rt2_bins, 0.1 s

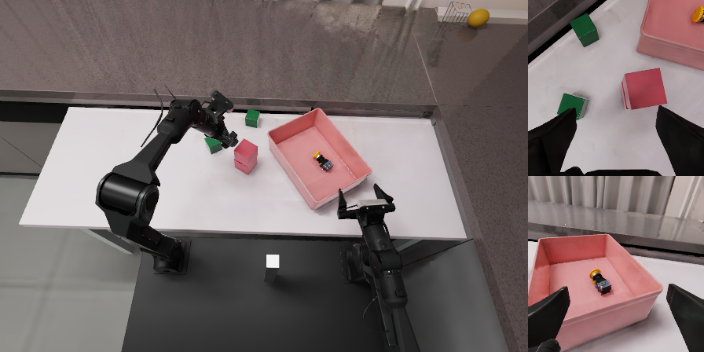R 177 -265 169, 97 13 -19, 15 -98 9, 100. L 343 143 197, 34 -29 -89, -68 -74 -2, 82. Camera -178 21 933, 46 -1 -89, 3 -100 2

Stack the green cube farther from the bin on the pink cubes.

0 128 128 128 128 128 128 0 136 142 115 129 129 119 42
